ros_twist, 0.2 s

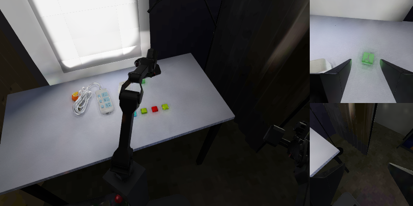R 352 -253 274, 76 -2 -65, -1 -100 1, 86. L 498 508 73, 30 53 -79, 86 -50 -1, 56. Camera -167 -27 864, 52 35 -78, 55 -83 0

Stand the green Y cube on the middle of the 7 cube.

right_twist: {linear: {x: 0.000, y: 0.000, z: 0.000}, angular: {x: 0.00, y: 0.00, z: 0.00}}
right_gripper: {position: 0.086}
left_twist: {linear: {x: 0.027, y: -0.001, z: -0.015}, angular: {x: 0.04, y: -0.07, z: 0.00}}
left_gripper: {position: 0.056}
